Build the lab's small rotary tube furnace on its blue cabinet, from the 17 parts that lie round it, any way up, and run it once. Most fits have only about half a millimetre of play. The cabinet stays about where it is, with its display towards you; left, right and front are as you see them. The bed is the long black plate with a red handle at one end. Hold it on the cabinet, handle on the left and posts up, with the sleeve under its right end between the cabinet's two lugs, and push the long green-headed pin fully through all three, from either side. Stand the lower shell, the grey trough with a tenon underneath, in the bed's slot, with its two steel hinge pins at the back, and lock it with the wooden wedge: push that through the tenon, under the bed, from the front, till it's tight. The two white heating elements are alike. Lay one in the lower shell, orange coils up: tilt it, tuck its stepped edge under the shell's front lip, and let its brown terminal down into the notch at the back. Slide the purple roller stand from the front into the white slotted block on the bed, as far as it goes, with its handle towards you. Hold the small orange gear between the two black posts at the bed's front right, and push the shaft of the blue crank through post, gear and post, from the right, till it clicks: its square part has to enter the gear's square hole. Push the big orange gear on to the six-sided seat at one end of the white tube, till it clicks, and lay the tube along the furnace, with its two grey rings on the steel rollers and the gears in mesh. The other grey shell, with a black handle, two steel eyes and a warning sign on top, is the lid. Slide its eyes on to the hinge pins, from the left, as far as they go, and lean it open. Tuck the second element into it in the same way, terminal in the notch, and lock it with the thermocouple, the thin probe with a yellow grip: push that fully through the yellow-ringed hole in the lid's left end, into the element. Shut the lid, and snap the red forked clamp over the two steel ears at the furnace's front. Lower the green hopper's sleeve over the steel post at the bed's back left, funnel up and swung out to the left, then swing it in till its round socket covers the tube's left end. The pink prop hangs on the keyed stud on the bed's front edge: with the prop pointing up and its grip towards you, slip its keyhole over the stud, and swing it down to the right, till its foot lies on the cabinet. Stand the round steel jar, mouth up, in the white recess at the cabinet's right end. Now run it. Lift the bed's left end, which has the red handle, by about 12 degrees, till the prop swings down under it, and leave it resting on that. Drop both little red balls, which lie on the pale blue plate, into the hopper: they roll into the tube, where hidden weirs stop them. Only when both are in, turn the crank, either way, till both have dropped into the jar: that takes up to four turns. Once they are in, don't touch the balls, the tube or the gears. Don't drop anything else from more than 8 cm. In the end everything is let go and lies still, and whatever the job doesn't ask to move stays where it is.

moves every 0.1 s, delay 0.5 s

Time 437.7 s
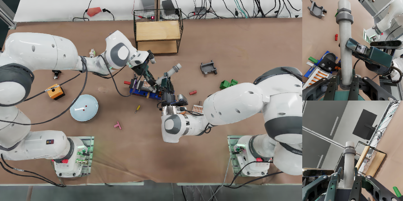C570 R519701361500495600543590505040e591609287 L506711348558571459517441421028e391602310

hold
hold
hold
hold
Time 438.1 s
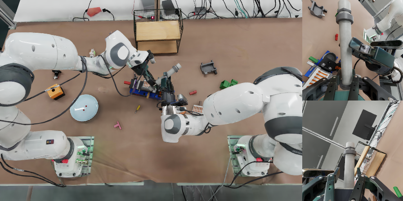C570 R519701361501495600543590504048e591609287 L505712348558571459517441421028e391602310

R500501491
R500501483
R499501478
R498501480
R499502482
R501502485
R502503487
R502502487
R502502487
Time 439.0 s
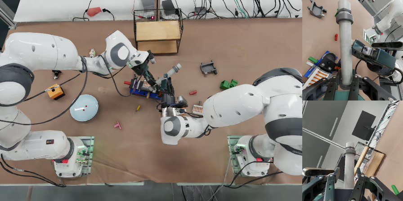C570 R519701358502495600543590504048e590609286 L506711348558570459517441421028e391602310

R502502486
R502502487
R502502490
R502502493
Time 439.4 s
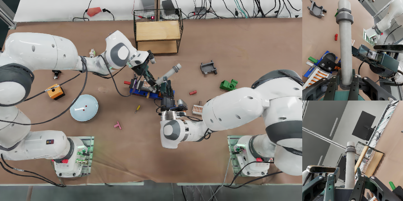C570 R518701354502495600543590504048e590609285 L506711348558570459517441421028e391602310

R503501495
R503501496
R502501496
R501501497
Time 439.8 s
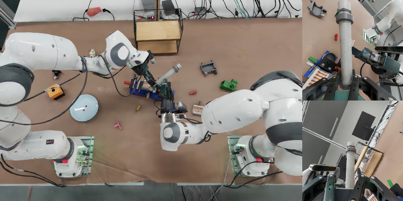C570 R518702352502495600543590504048e589609284 L506711348558570459517441421028e391602310

hold
hold
hold
hold
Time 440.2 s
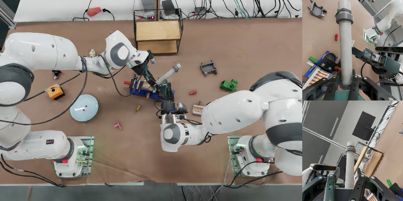C570 R519702351502495600543590504048e589610284 L506711348558571459517441421028e391602309

R500500492499499502500
R500501483
R501501479497500507500
R501500479495500512500
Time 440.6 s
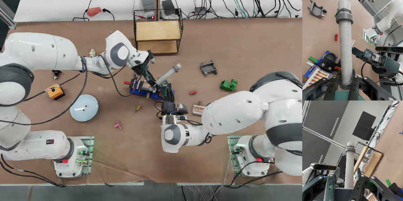C570 R519702350501495600544590504048e589610283 L506711348558571459517441421028e391602309

R503500481492501518500
R504500483490501521500
R505500485488502523535
R506500486487502524535
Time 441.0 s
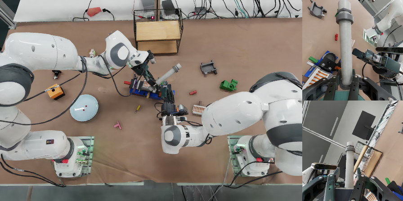C570 R519703348501495600542591504048e589609283 L506711348558571459517441421028e391602309

R508502488486503524535
R510504490486504524522
R512506492486504524509
R513507494486505524500
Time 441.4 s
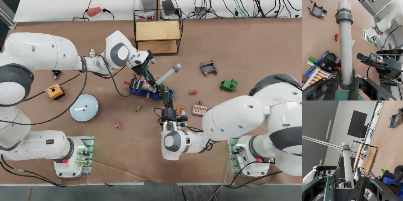C570 R519705341502502600526597498048e589609281 L506711348558571459517441421028e391602309

R513508494485506524500
R513508494485507523500
R513508494485507523500
R512507494485508522500
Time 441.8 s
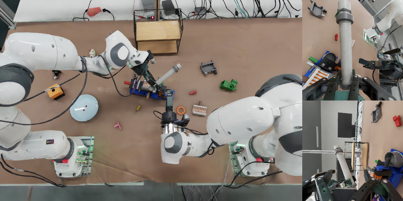C570 R520708336504515599501599485083e592606280 L506711348558571459517441421028e391602309

R513508495485509522500
R512507495486509522500
R512507495486510522500
R512508495486511521500
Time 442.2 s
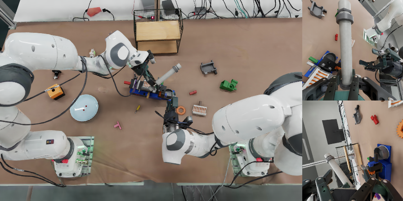C570 R524713334506529595476593473083e596603279 L506711348558571459517441421028e391602309

R512508495485512520500
R512507495485513520500
R511507496486513520500
R511507496486514520500
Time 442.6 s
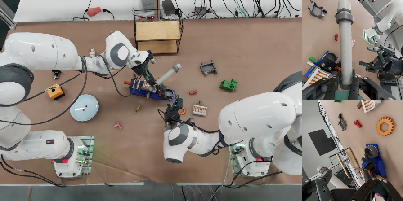C570 R527718332508544590454581465083e601600279 L506711348558571459517441421028e391602309

R511507496487515519500
R511507497487516519500
R511507497487516518500
R511508497487517518500
